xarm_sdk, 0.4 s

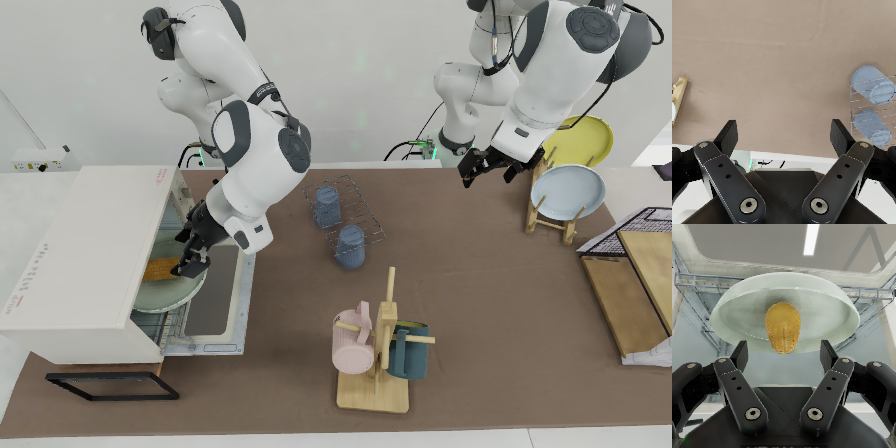R 646 -340 292, 7 -70 -71, 100 10 1, 74. L 519 277 348, -15 -4 -99, 14 -99 2, 88. Camera 1051 -58 916, -61 3 -80, 4 100 1
right.set_servo_cartesian([646.4, -340.1, 292.2, 179.5, 45.0, 95.3])
right.set_gripper_position(720)
left.set_servo_cartesian([518.9, 277.2, 347.8, 179.0, 9.1, 7.6])
left.set_gripper_position(850)

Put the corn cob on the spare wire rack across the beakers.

right.set_servo_cartesian([645.4, -354.8, 279.7, 179.8, 45.0, 95.5])
right.set_gripper_position(725)
left.set_servo_cartesian([519.2, 277.2, 347.7, 178.9, 9.1, 7.6])
